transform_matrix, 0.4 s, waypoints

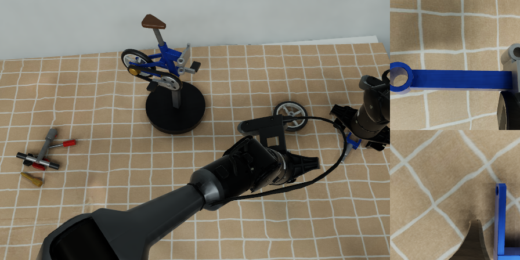R 368 -383 18, 18 -18 -97, -68 -74 1, 58. L 283 -187 82, 26 -47 -85, -17 -88 43, 5. Camera 12 26 776, 48 -6 -88, -13 -99 0
right matrix: 0.714 -0.676 0.183 0.368 -0.651 -0.737 -0.181 -0.383 0.257 0.010 -0.966 0.018; gripper: 0.058
left matrix: 0.950 -0.167 0.262 0.283 -0.027 -0.885 -0.465 -0.187 0.310 0.435 -0.845 0.082; gripper: 0.005

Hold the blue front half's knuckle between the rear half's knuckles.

right matrix: 0.715 -0.676 0.179 0.369 -0.650 -0.737 -0.185 -0.383 0.257 0.016 -0.966 0.018
left matrix: 0.883 0.457 0.106 0.279 0.420 -0.671 -0.611 -0.162 -0.208 0.584 -0.784 0.098; gripper: 0.000
